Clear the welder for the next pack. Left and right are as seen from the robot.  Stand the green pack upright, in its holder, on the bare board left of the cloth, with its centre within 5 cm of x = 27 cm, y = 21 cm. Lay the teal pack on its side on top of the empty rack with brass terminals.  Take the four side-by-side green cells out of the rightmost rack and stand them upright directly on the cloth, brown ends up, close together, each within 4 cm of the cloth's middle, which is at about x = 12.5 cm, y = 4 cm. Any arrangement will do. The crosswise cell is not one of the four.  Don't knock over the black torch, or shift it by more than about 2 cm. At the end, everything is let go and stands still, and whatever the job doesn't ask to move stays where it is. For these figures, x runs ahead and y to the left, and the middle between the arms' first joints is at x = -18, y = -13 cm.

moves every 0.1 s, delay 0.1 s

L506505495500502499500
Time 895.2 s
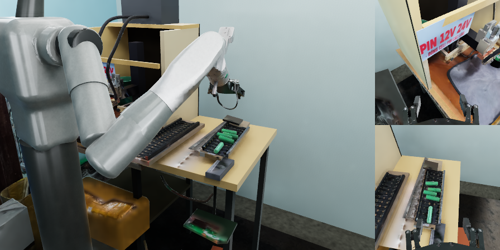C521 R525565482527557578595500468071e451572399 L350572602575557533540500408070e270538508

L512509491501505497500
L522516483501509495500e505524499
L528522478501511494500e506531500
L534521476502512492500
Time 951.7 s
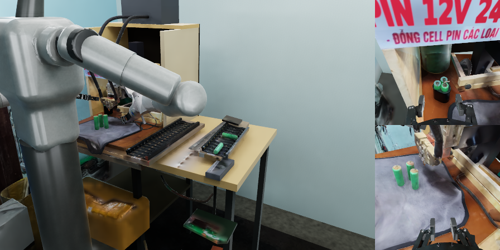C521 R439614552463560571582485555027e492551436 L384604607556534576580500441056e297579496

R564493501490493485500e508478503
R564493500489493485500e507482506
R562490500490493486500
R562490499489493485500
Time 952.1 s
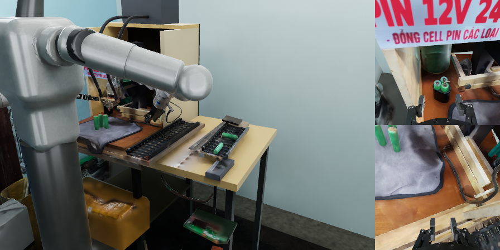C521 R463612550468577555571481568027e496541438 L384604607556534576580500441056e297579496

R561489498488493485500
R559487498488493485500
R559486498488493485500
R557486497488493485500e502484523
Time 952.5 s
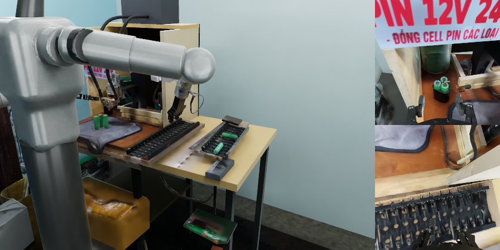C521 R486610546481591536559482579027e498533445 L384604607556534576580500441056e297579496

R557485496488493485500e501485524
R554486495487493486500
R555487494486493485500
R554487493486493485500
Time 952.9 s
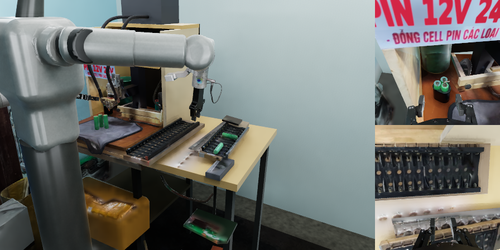C521 R509605542498599515547488587027e498527455 L384604607556534576580500441056e297579496

R549491493487494486500
R545495493488495487500
R536503494489496491500e493486527
R529508495491497493500e492489525
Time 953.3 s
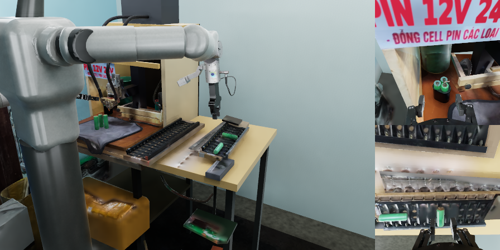C521 R527605538513599498539497592027e496523465 L384604607556534576580500441056e297579496

R522513497494497494500
R513520499497498497500
R505523498
R501521498
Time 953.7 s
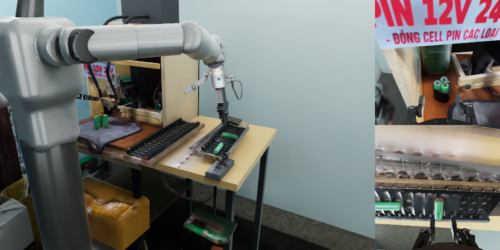C521 R533611537518598493537500593027e494522471 L384604607556534576580500441056e297579496

R499511499e498499504
R499505500e499495503
R501499501
R500498502
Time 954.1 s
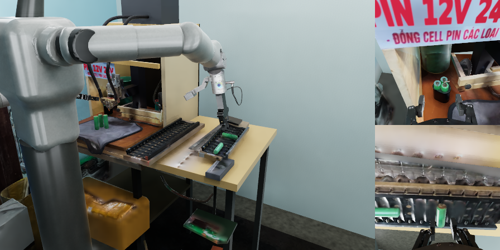C521 R533614537518598492537501593027e494523472 L384604607556534576580500441056e297579496

hold
hold
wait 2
R501509498501502500500
R503518496501503500500
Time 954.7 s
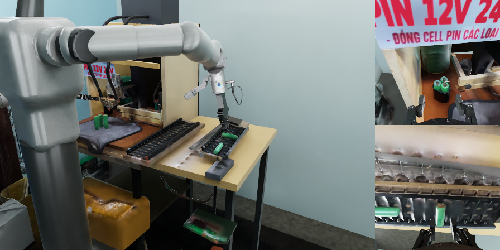C521 R534615537519598493537499593027e493524472 L384604607556534576580500441056e297579496

R503523494
R503522495
R501518497
R502515497
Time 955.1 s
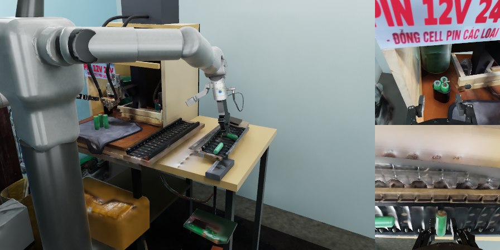C521 R535622536518598493539499592027e493527473 L384604607556534576580500441056e297579496

R501509498e498500506
R500505498e498497505
R502499499
hold
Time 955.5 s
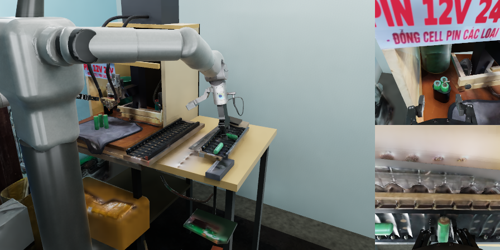C521 R535624535518598493539500592027e493527474 L384604607556534576580500441056e297579496

hold
hold
hold
R500500500500500500473
R500500500500500500473
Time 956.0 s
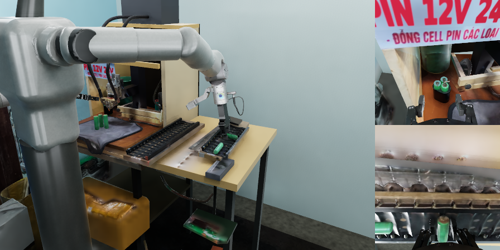C521 R535624535518598493539500592018e493527474 L384604607556534576580500441056e297579496

R500500500500500500483
R500500500500500500483
R500500500500500500483
R500494500
R500487500
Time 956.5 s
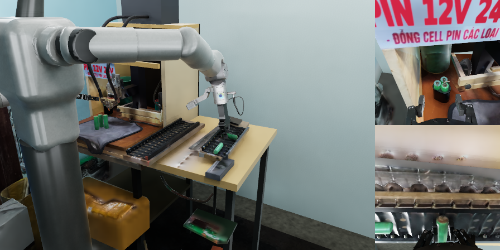C521 R535624535518598493539500592018e493526474 L384604607556534576580500441056e297579496

R496481501501501502490
R491478503503502503490
R478479506508503506490
R468481508512504510490
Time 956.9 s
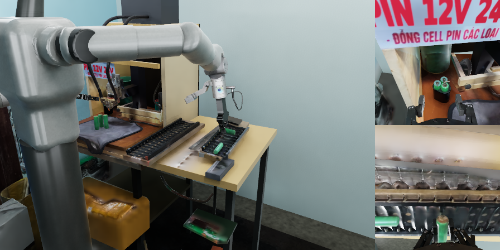C521 R528616537511599499541496591018e495522467 L384604607556534576580500441056e297579496

R458485508515505513490
R452488509517506514490e509495462
R446491508517506515490e507501461
R447492506516506514490
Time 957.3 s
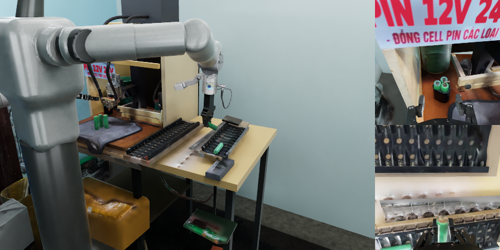C521 R510612541494598519549486586018e498521456 L384604607556534576580500441056e297579496

R445495505516506514490
R444497503515507514490
R445497502514507514490
R446497502513506514490e497522470
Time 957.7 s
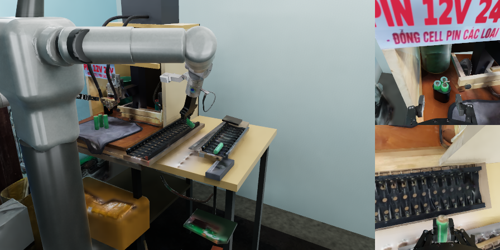C521 R488609545479588543561478576018e498525442 L384604607556534576580500441056e297579496

R447498501512506513490e496524473
R446499501512507514490
R444500500512507514490
R444500500512507513490
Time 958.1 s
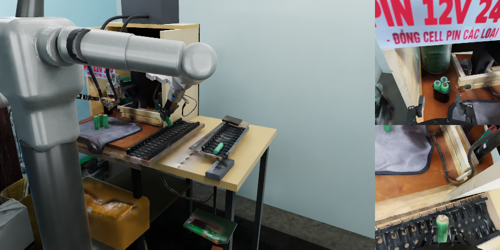C521 R467607548470573561572476565018e497533433 L384604607556534576580500441056e297579496

R441501498511507513490
R440501498510508514490
R438501499510508515490e491531494
R436502499510508515490e489537498
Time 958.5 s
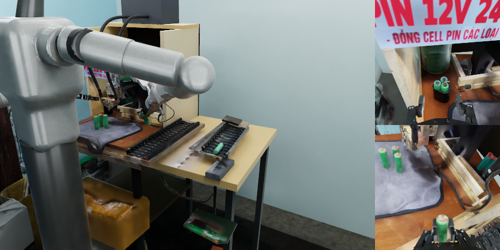C521 R445606549467556576583479551018e494542430 L384604607556534576580500441056e297579496

R434502499510508516490
R434502499509508516490
R436503501508508515490
R437504503507508514490
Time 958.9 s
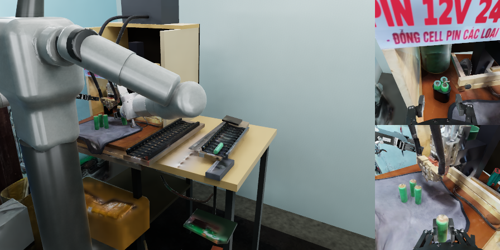C521 R419606551470535589593491535018e487559434 L384604607556534576580500441056e297579496

R446507509506506512490e469549515
R454510513504505510490e466545514
R471514518502504507490
R478515521501502504490
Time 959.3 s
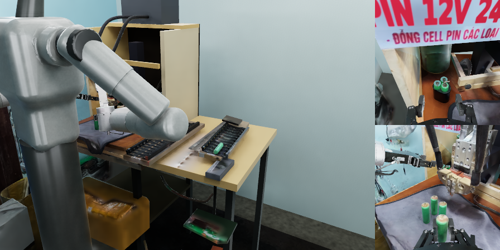C521 R405609556472527592596500529018e479572440 L384604607556534576580500441056e297579496

R490513520
R494509517
R498505510
R500501504
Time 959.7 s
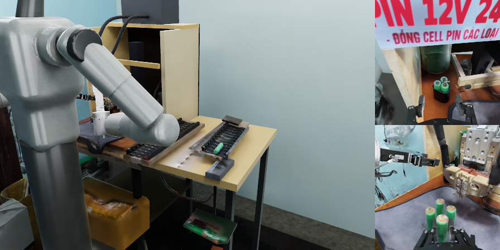C521 R402614562473527592596500528018e474577445 L384604607556534576580500441056e297579496

hold
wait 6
R499503500
R499506499
R498508499
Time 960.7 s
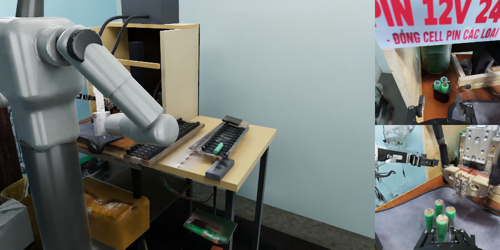C521 R403615562473526593596501528018e473578446 L384604607556534576580500441056e297579496

R497508498
R497505498
R497502499
R497500499
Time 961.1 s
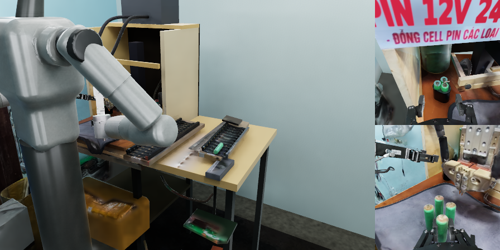C521 R402617562473526593596501528018e473578445 L384604607556534576580500441056e297579496

R498500499
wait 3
R499500500500499500514
R499499500500499500510
R501499500500500500508
hold
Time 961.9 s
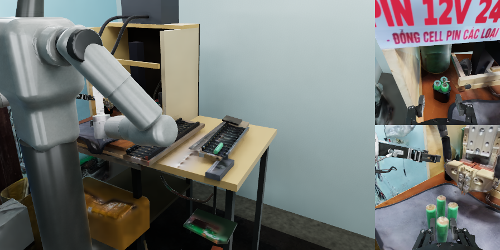C521 R401616562472526592596501529027e473578445 L384604607556534576580500441056e297579496

hold
hold
R502499496
R503497491
R504493485
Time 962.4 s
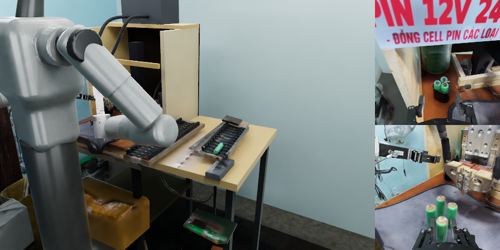C521 R402616560472526592596501529027e474577444 L384604607556534576580500441056e297579496

R504489482
R509489486500501500500
R514490492500502501500
R526489500500508502500
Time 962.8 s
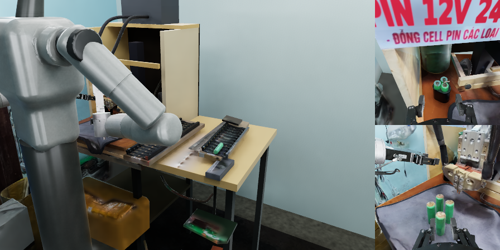C521 R407611555475526593597502526027e476575439 L384604607556534576580500441056e297579496

R535487506500514504500
R539489512500518506500e491507488
R539491516500519506500e485513492
R535494519500519507500
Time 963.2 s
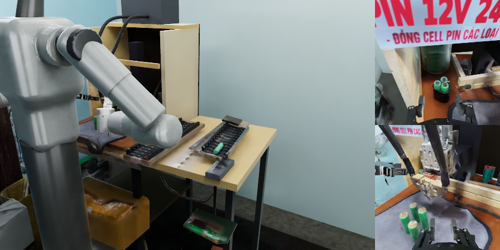C521 R421607560494524597600507504027e475576437 L384604607556534576580500441056e297579496

R532495522500519507500
R531495526500519506500
R530494528500518506500
R525494524501516505500e476518517
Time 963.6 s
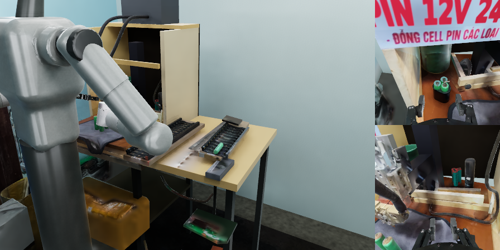C521 R435605569518525595596515477027e468581441 L384604607556534576580500441056e297579496

R521494521501514505500e476516515
R513498514500510504500
R509498510500507503500
R504500505500503502500
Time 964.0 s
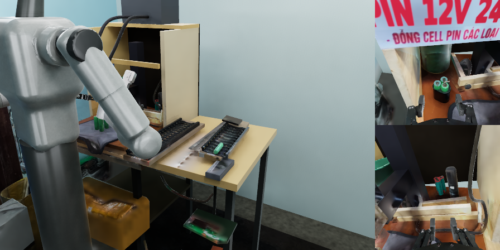C521 R442603575532526591591520463027e462586446 L384604607556534576580500441056e297579496

R501500502
R500501501
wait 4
R501503508500500503500
R502506515501499506500
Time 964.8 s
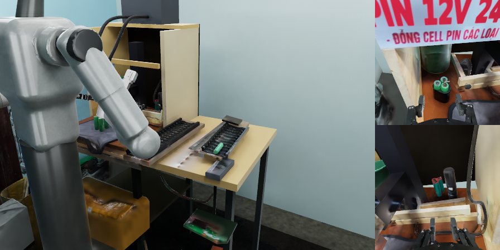C521 R442604577531527591590522463027e461586448 L384604607556534576580500441056e297579496

R504506521501500507500
R505507523501500508500
R504505526502499508500
R505506525501500508500
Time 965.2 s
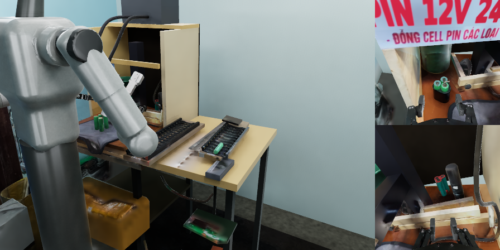C521 R444608587526529592587535465027e459587454 L384604607556534576580500441056e297579496

R505505526501500507500
R504503527501499507500
R505502527500499507500e490501519
R506501528499499506500e490500520
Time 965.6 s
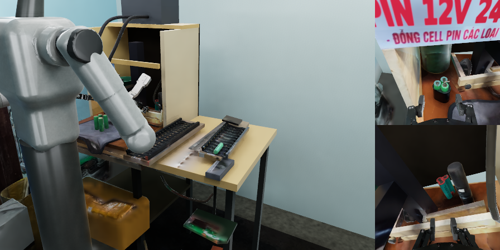C521 R445610597521532592583544466027e456587461 L384604607556534576580500441056e297579496

R505498528498498504500
R505494529498497501500
R505489524
R504488519500498499500
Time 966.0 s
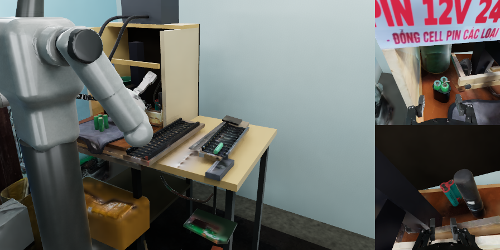C521 R447609606517535592583545467027e455585468 L384604607556534576580500441056e297579496

R501492510
R502496504
hold
hold
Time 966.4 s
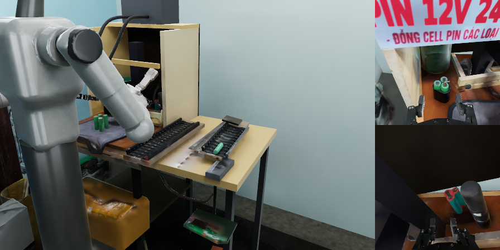C521 R447608608517535592584544468027e456584471 L384604607556534576580500441056e297579496

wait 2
R502494505
R503489509499499501500
R504484511501498500500
R505482510504498499500
R504484508505498498500
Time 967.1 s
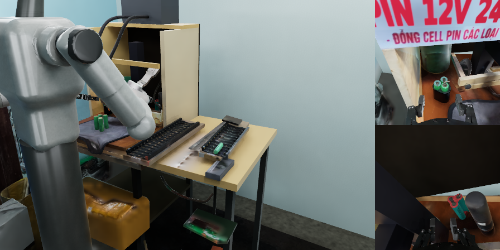C521 R448602612514532594585545472027e457583473 L384604607556534576580500441056e297579496

R505484507505499498500
R506485507505498497500
R505485508505498497500e510492504
R507487509505498497500e511491506
